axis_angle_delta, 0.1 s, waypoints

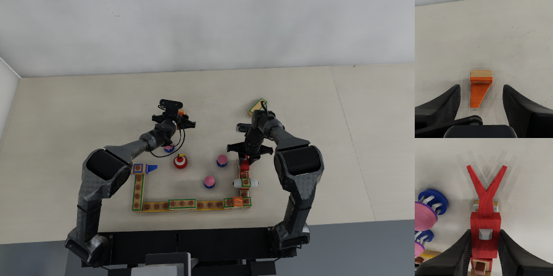R 276 -210 48, -31 17 -94, -5 -99 -16, 31. L 478 38 50, 68 -17 -71, -24 -97 0, 51. Camera -40 -48 1013, 40 -3 -92, -5 -100 1

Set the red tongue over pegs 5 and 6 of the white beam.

right position: -0.2 0.6 -0.4; rotation: -0.52 -0.83 -0.19 1.1; gripper: 0.0
left position: -0.1 0.0 0.0; rotation: 0.85 -0.50 -0.18 0.1; gripper: 5.2
